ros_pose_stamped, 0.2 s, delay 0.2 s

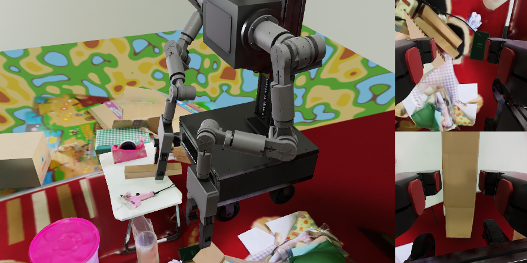R 438 -72 235, 20 -6 -98, -22 -97 1, 81. L 410 396 270, 6 0 -100, -1 -100 0, 106. Base. Camera 774 1306 1435, -31 -77 -56, -93 37 0
right_pose: {position: {x: 0.4382, y: -0.0724, z: 0.2354}, orientation: {x: 0.988, y: -0.111, z: 0.102, w: 0.017}}
right_gripper: {position: 0.0809}
left_pose: {position: {x: 0.4099, y: 0.3957, z: 0.2702}, orientation: {x: 0.999, y: -0.007, z: 0.032, w: 0.002}}
left_gripper: {position: 0.1060}
base: {forward: 0.0000, left: 0.0000, turn_left: 0.000}

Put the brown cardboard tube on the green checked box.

right_pose: {position: {x: 0.4380, y: -0.0725, z: 0.2356}, orientation: {x: 0.988, y: -0.111, z: 0.102, w: 0.017}}
right_gripper: {position: 0.0523}
left_pose: {position: {x: 0.4098, y: 0.3956, z: 0.2701}, orientation: {x: 0.999, y: -0.007, z: 0.032, w: 0.003}}
